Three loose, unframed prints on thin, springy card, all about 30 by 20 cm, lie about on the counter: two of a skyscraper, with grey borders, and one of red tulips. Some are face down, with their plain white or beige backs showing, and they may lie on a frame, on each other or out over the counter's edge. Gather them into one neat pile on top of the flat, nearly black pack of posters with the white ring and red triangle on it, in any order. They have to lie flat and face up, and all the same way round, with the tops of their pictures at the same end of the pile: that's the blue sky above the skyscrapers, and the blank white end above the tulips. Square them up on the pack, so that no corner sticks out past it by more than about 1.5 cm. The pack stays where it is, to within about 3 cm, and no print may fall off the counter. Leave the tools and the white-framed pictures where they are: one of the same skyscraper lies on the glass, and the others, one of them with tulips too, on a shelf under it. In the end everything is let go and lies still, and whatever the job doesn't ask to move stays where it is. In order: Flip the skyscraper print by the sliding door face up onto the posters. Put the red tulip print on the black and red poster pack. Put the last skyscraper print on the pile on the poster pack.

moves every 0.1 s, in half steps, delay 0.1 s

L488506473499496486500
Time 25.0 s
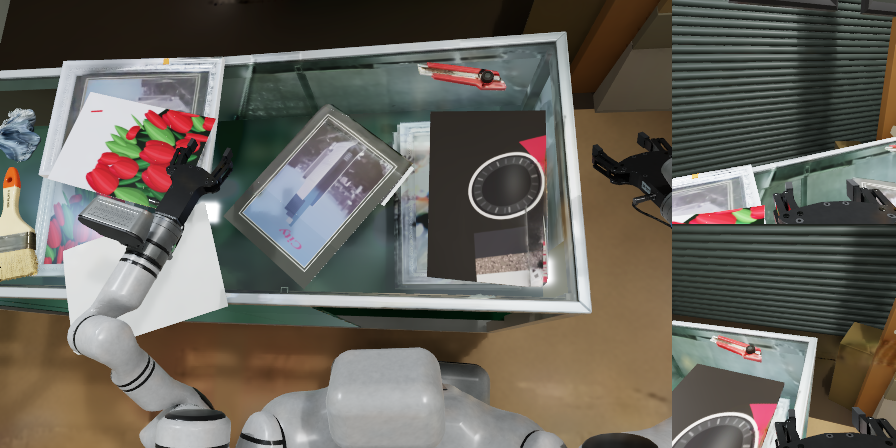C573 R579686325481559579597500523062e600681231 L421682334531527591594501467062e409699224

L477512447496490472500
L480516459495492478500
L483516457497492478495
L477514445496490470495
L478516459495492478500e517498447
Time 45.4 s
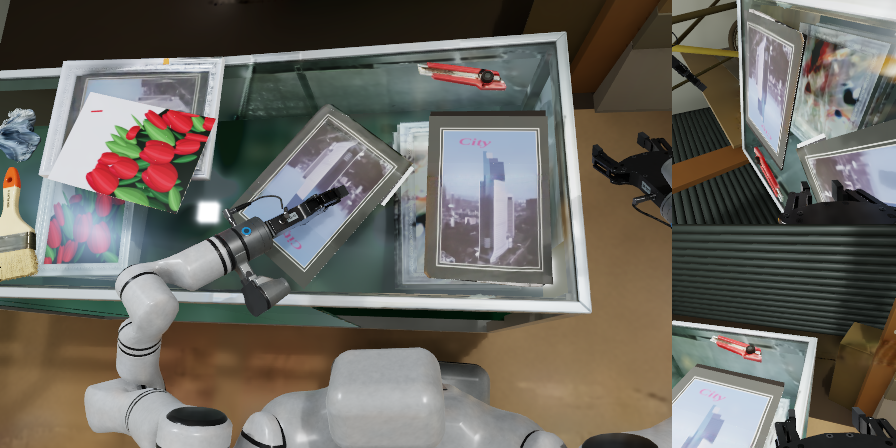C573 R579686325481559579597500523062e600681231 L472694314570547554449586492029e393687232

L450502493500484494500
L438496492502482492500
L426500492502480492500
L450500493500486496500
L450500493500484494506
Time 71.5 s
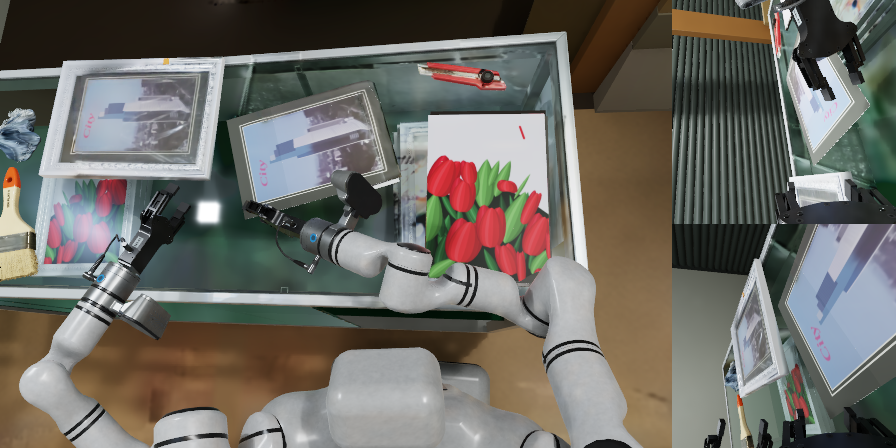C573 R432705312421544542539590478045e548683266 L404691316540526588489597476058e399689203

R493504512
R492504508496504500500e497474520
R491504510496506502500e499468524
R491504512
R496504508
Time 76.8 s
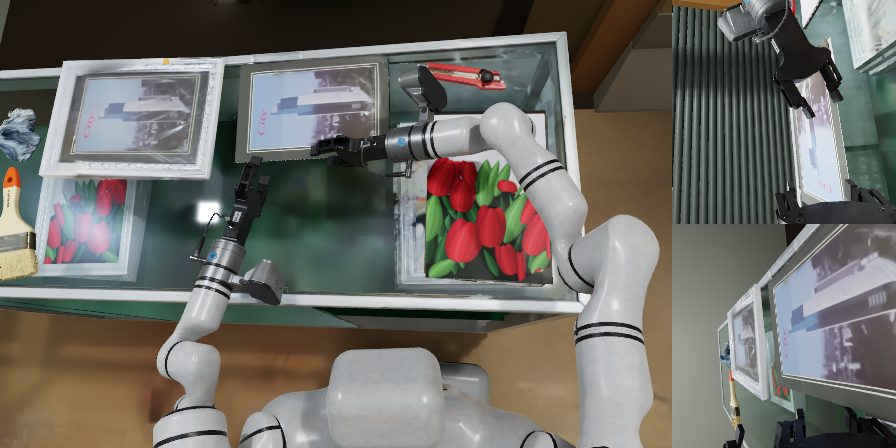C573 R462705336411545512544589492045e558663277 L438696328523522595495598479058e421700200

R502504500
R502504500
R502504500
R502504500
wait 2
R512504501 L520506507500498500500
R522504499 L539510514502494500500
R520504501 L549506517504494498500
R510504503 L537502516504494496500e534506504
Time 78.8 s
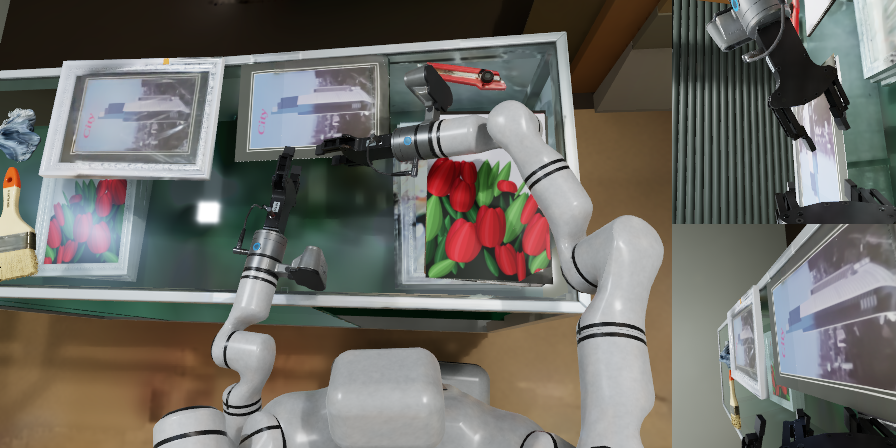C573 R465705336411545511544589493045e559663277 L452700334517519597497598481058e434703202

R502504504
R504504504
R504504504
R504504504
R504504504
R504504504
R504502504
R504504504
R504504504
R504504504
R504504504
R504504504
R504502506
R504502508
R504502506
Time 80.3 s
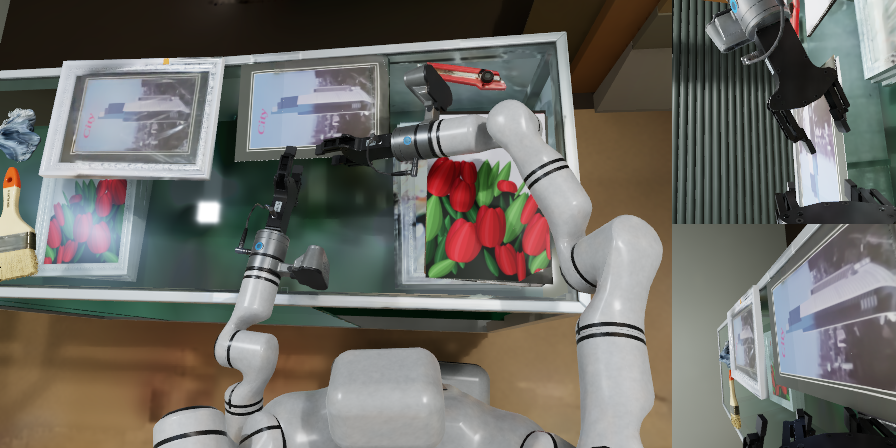C573 R464705336411545511544589493045e559663277 L452700334517519597497598481058e434703202

R504502506
R504502506
R504502506
R504502506
R504502506
R504502506
R504502506
R504502506
R504502506
R504502506
R504502506
R504502506
R502494506
R502486506
R502476506
R502464508
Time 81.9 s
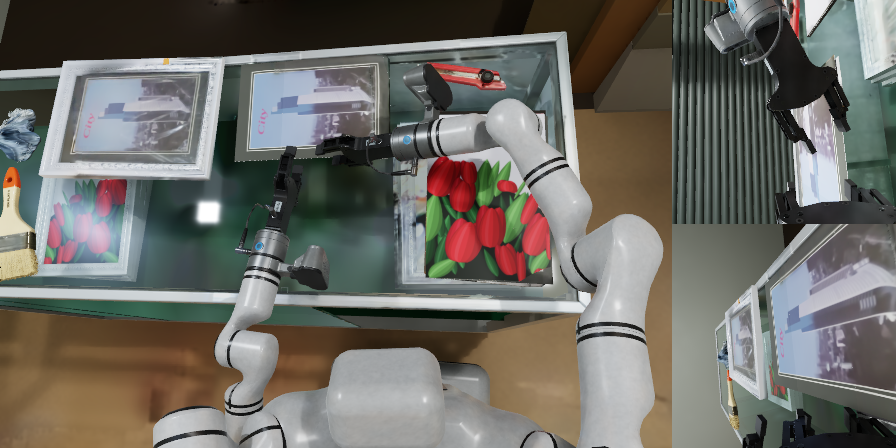C573 R465705336412546511546589492045e559662278 L452700334517519597497598481058e434703203

R498454508 L502502508
R496454506 L503502516
R496468504 L504506526
R496480502 L504506528
R494486500 L506506526
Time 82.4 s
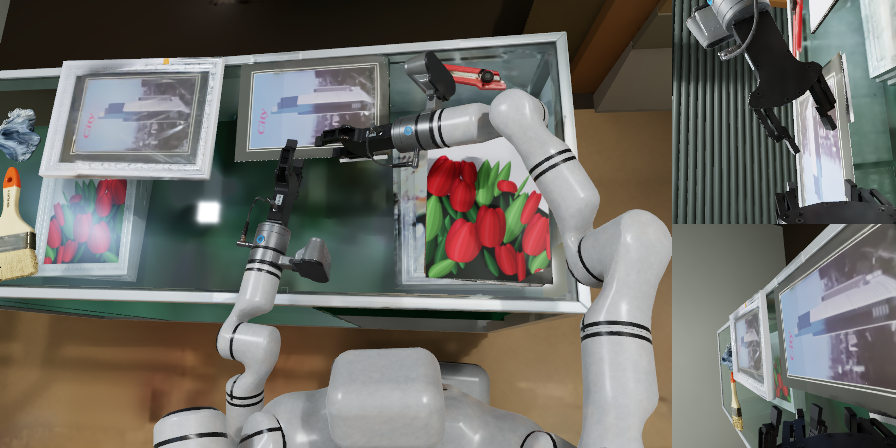C573 R466699337412547512546588492045e560659278 L453700337517518597497598482058e433704205

R494486502 L505506518
R496486502 L503506514
R496486500 L501506514
R496488500 L501506514
R498494502 L501506514
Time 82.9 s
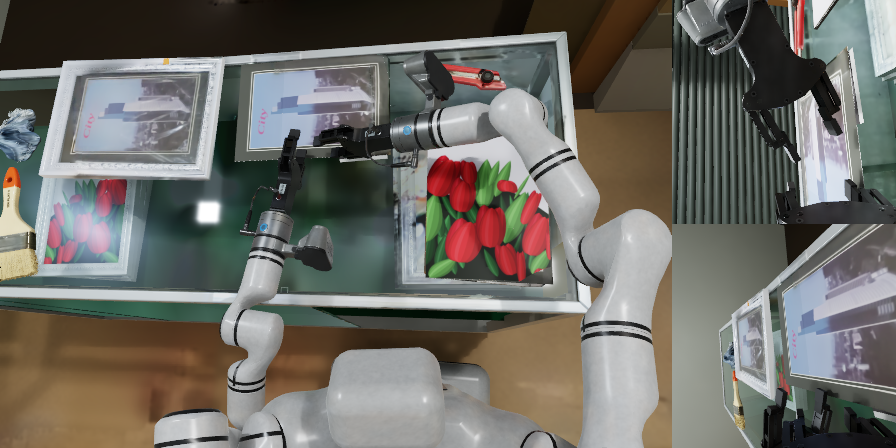C573 R465698337412546512546589493045e560659278 L454700342517518597497598482058e432705211

L501504514
L501504510
L500506504
L498506500
L498504500
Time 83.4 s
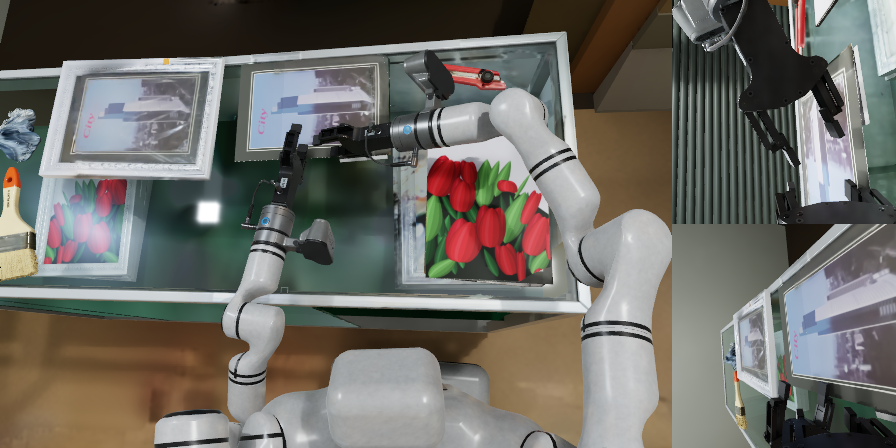C573 R465698337412546512545589493045e560659278 L454701344517518597497598482058e432705213

L498504500
L498504500
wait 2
R501512490502492504500 L497502484
R501522482504488508500 L494500470
R499522482500492506500 L493498478
R499520488 L491498481
R500520494 L495496478
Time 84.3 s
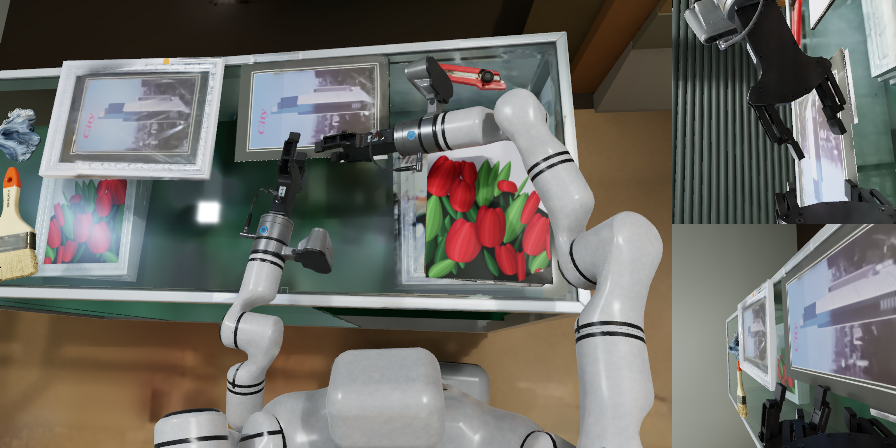C573 R465700335410542508542591497045e558661278 L453701340517519597497598481058e432704209

R500522494 L495496478
R500516496 L497498484
R500516498 L498498492e510498493
R502518500 Le512500499
R500514498
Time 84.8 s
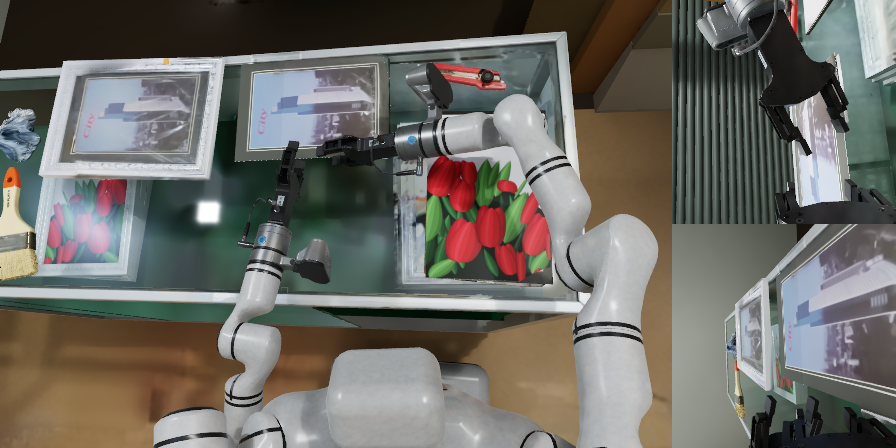C573 R465704335410542508542591497046e557663278 L453701337517519597496598481058e432703205

R498506498
R498506500
R498504502
R498504502
R498504502
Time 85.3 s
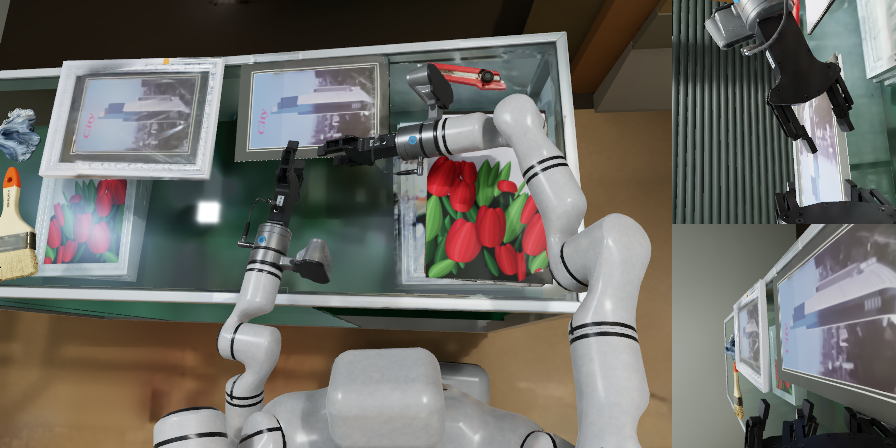C573 R465705335409542508541591497046e555662278 L453701337517519597497598482058e433704205

R498504504
R500504504
R500504502
R502504502
R502506502
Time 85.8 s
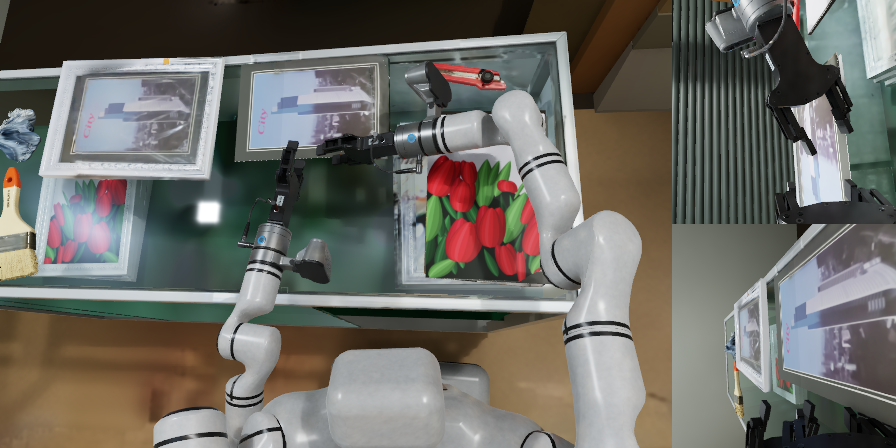C573 R465705336409541507541591497046e553661278 L453701337517519597497598482058e433703205

R502506500
R502506500
R504506500
R504504500
R502504500
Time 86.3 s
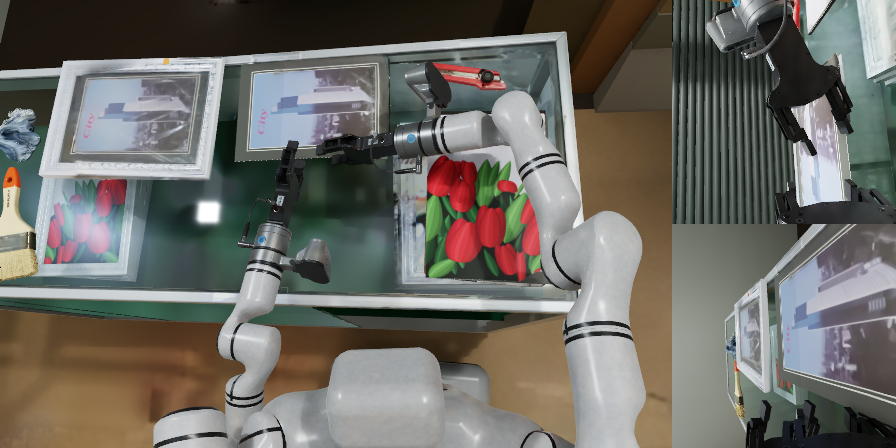C573 R465705336409541507541591497046e553661278 L453701337517519597497598482058e433703205

R502504502
hold
hold
hold
hold
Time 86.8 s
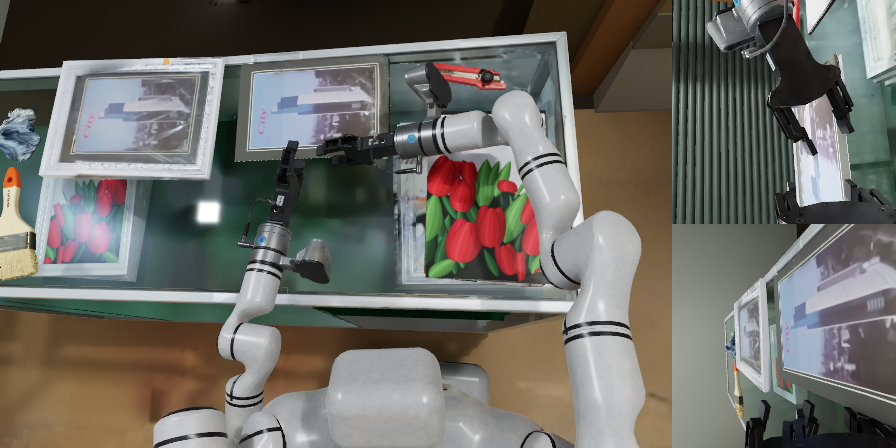C573 R465705336409541507541591497046e553661278 L453701337517519597497598482058e433703205

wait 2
R502498502504500498500
R502494502506498498500
R502490502508496498500
R502486502508496498500
R500486502
R500488502
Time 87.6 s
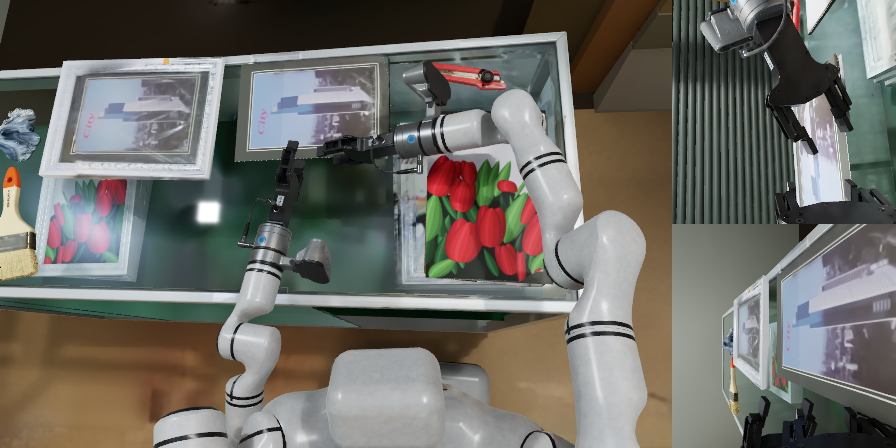C573 R465704336410543507543590502046e554661279 L453701337517519597497598482058e433703205

R498492496
R496492498
R496492498
R494490496
R494492496
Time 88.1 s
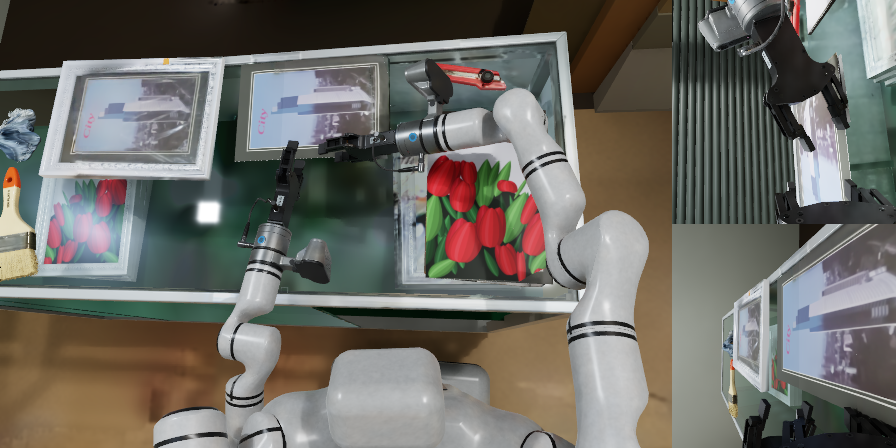C573 R466704336410543508544590503046e554661279 L453701337517519597497598482058e433703205

R496494498
hold
hold
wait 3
R500504496494504502500
R500506492490506501500
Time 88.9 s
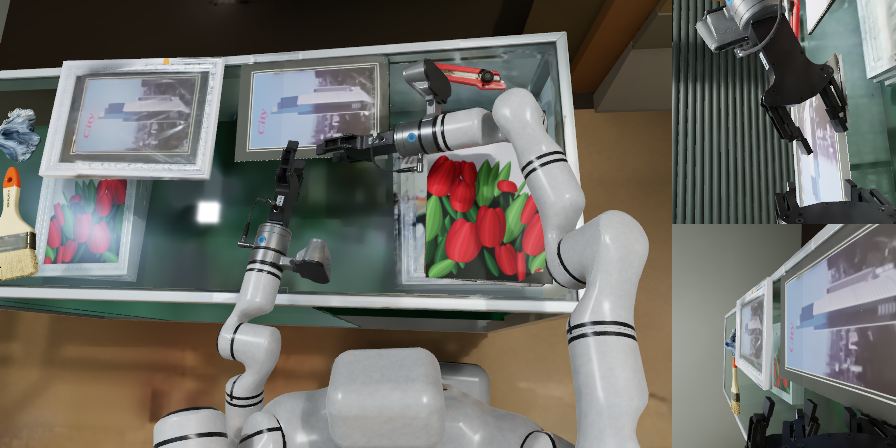C573 R465703336410543507543590503046e554661279 L453701337517519597497598482058e433703205

R504514496494504500500
R504516502496502500500
R502512502
R496504498
R498502500
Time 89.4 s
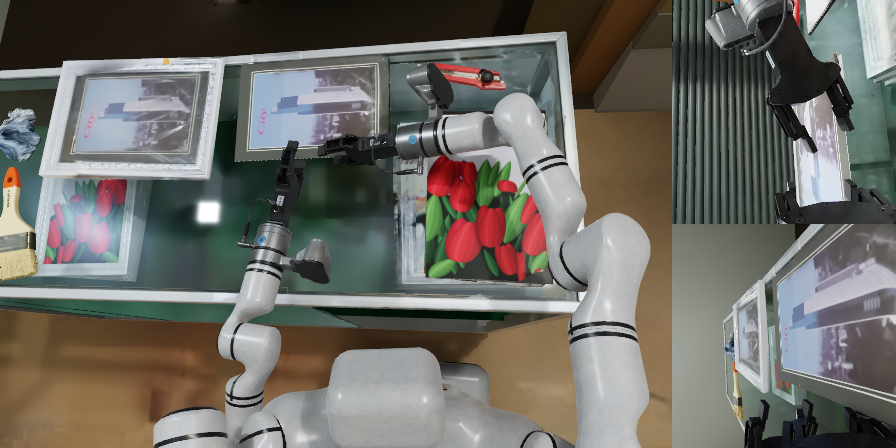C573 R465705335410542508542591497046e555662278 L453701337517519597497598482058e433703205

R498502502
hold
hold
hold
hold
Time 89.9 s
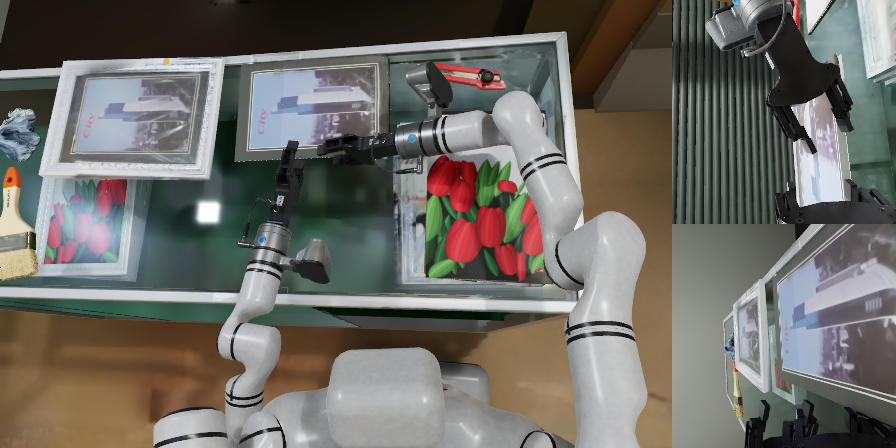C573 R465705336409542507542591497046e554662278 L453701337517519597497598482058e433703205

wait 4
R500498502502500498500
hold
hold
R504500500
R504500500
hold
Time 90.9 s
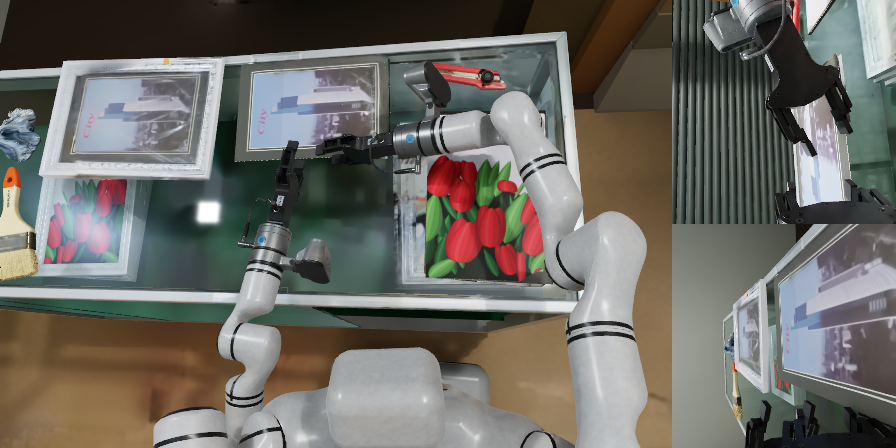C573 R465705336410542508542591498046e554662278 L453701337517519597497598482058e433703205

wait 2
R502498500
R500496500
R500496496498500502500
R498498492
R498502494
R498506498
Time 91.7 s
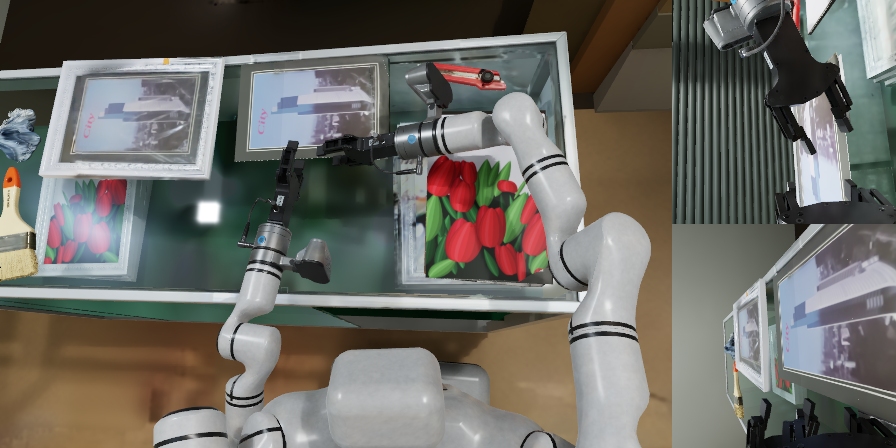C573 R465704335410542507542591496046e555662278 L453701337517519597497598482058e433703205

R500506500
R496504498
R496504498
R496504500
R496504500
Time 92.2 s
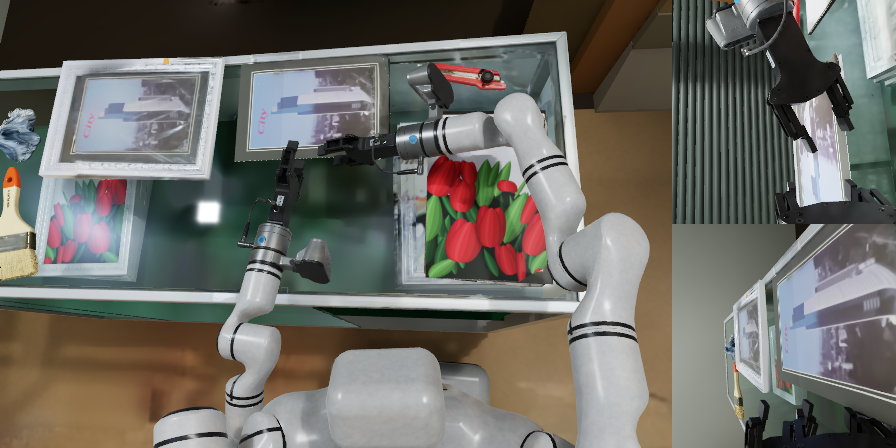C573 R465705336409542508541591496046e555662278 L453701337517519597497598482058e433703205

R496504500
R498504498
hold
hold
hold
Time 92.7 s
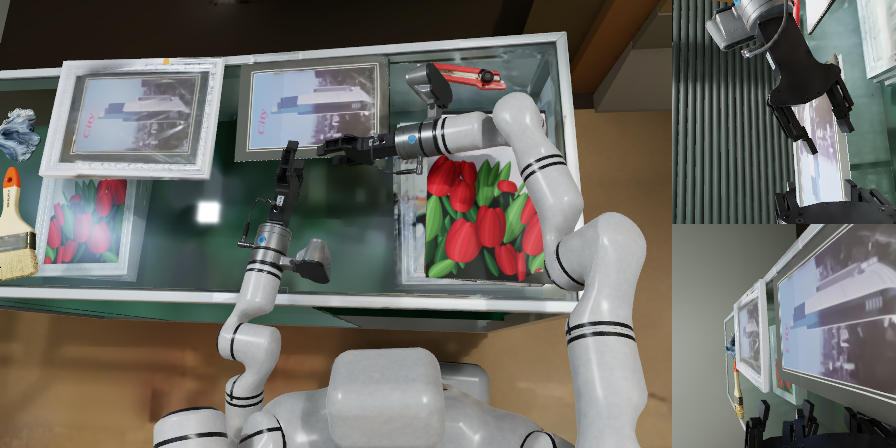C573 R465705336409541508541591497046e554662278 L453701337517519597497598482058e433703205

hold
R500502500
R500502502
hold
hold
hold
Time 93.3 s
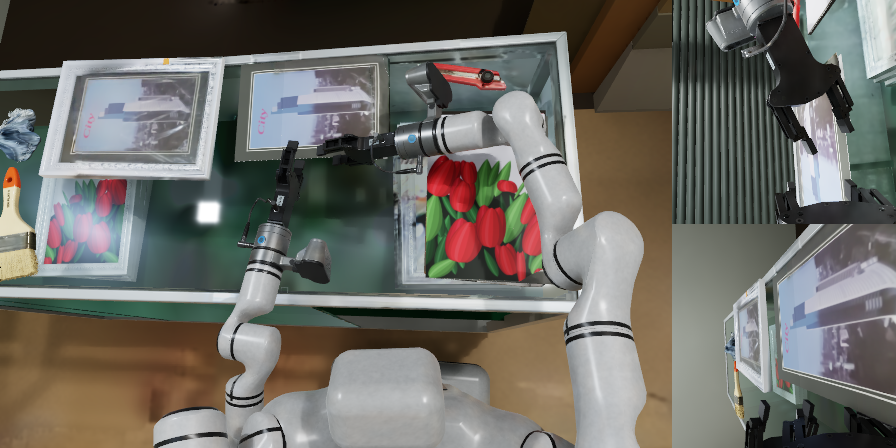C573 R465705336409542507541591496046e553661278 L453701337517519597497598482058e433703205

hold
hold
R500502504
R500502504
hold
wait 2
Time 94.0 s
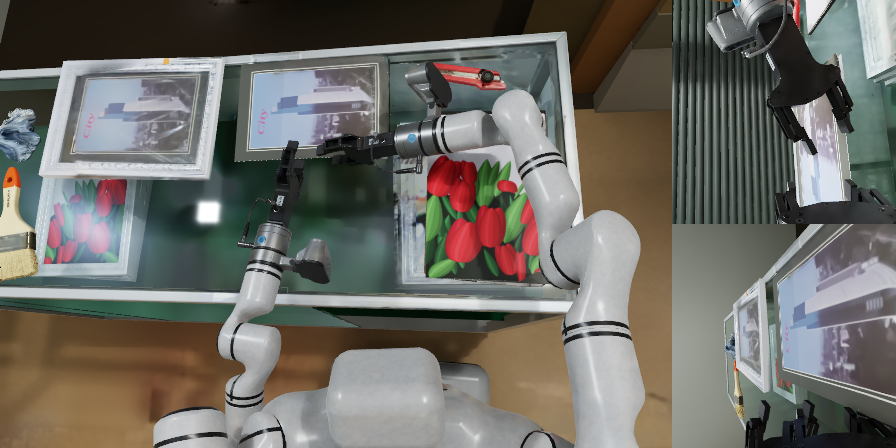C573 R465705336409541507541591496046e552661279 L453701337517519597497598482058e433703205

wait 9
R502502504
R502502504
R502502504
R502502504
R502502504
R502502504
R502502504
R502502504
R502502504
R502502504
R502502504
R502502504
R502502504
R502502504
R502502504
R502500502
R500498498
